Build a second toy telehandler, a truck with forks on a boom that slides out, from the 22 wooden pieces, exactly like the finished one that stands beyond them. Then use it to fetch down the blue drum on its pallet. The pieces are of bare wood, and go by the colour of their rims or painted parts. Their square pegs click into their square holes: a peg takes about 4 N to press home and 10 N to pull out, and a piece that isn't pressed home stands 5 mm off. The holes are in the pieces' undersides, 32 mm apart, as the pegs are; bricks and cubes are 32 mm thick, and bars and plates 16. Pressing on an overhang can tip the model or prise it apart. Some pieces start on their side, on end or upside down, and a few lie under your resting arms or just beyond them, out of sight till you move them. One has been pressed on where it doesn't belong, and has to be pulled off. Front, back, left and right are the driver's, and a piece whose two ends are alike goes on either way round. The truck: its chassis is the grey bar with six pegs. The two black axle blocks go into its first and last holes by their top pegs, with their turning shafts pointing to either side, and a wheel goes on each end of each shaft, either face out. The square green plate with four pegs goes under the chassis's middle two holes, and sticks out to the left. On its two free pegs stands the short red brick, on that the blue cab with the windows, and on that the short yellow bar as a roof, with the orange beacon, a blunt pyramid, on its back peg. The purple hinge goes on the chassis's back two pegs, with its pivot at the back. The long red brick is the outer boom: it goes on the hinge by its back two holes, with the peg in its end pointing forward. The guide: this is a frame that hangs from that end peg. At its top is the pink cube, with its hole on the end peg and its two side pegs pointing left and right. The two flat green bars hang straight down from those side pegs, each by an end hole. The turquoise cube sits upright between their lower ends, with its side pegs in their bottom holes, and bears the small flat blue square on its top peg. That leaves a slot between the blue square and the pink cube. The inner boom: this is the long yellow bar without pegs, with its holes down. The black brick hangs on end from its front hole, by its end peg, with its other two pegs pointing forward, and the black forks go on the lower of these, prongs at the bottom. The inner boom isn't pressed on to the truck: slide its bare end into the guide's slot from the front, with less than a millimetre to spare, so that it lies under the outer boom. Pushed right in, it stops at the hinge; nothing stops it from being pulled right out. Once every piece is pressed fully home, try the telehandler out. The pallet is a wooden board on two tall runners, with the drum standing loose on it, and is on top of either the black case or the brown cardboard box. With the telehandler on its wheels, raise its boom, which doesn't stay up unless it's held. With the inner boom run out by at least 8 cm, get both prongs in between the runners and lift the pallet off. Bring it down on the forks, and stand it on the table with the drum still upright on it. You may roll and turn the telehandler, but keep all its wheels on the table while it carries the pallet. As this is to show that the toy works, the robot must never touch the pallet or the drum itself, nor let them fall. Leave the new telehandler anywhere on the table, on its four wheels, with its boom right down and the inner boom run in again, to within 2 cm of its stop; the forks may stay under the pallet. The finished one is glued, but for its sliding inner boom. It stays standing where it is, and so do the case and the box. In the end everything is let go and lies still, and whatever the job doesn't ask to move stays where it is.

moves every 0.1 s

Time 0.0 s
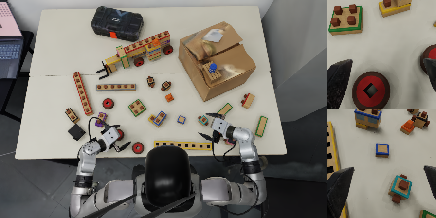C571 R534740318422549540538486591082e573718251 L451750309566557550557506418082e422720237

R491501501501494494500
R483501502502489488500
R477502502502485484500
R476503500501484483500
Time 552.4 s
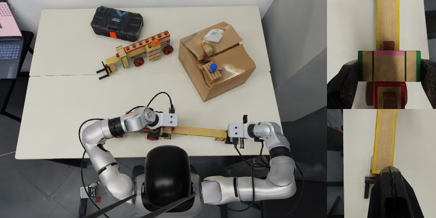C571 R556732307445582515500482598000e575672258 L499736312551586496493500400063e436690293

R514515500507501502500
R512515501506501501500
R510512501505501500500
R509510500504501499500
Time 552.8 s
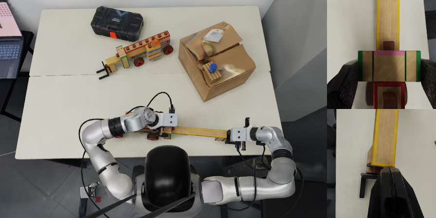C571 R560738307443579522500473596000e577677258 L499736312551586496493500400063e436690293

R508509500503501499500
R508508500503501500500
R508508501503501500500
R508508500503501500500
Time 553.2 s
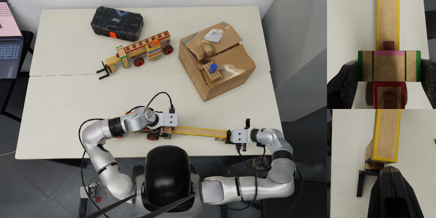C571 R561740307443578525499469595000e578679258 L499736312551586496493500400063e436690293

R507506500
R506503499
R504501500
R504501500
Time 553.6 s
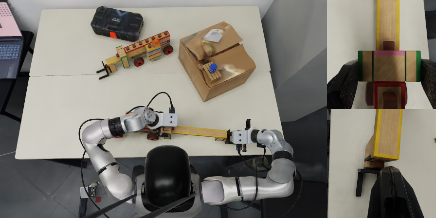C571 R562741307443578526498467595000e578681258 L499736312551586496493500400063e436690293

R504501500
R504500500
R502500499
hold
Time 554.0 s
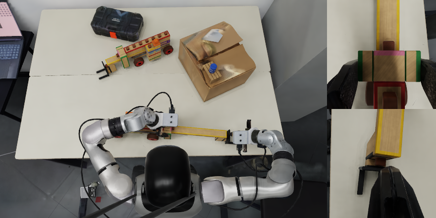C571 R562742307443578526499468595000e578681258 L499736312551586496493500400063e436690293

hold
hold
hold
hold
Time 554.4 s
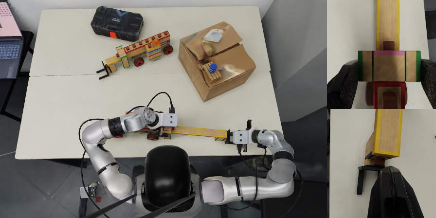C571 R562742307443578526500468595000e578680258 L499736312551586496493500400063e436690293

hold
R497501500
R495502499 L501500500
R493503499
R493504498 L501499499
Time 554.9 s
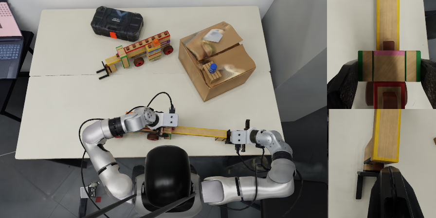C571 R560742308442577527501467594000e578680258 L499736312551586496492500400063e436691293

R495504497
R495503498
R494502499 L501499500
R492501499 L502499500501501500490
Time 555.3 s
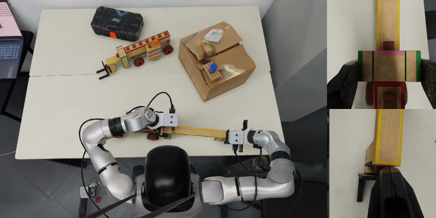C571 R558742307443578527501468595000e578679258 L499736312551586496493500400063e436691293

R492499501 L502499500
R491498502501498500500
R490498502 L502499499
R488497502502497501500 L502499499500501498490
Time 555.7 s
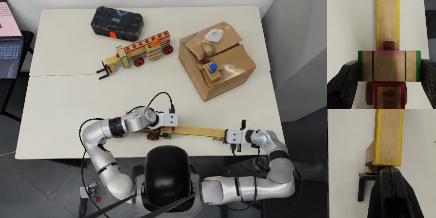C571 R557742308444578527502468595000e578678258 L499736312550586496493500400063e436690293

R489497501501497501500 L503498499
R487497501501497502500 L504498499
R485497501501497502500 L504498498
R482496501502497503500 L504498498
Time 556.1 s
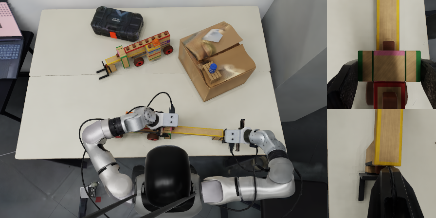C571 R556742308445579527502469595000e577677258 L499736312551586496493500400063e436690293

R482496500502497503500 L503499499
R482496500502496503500 L503499499
R485497501501496502500 L502499499
R484497501502496502500 L502499499
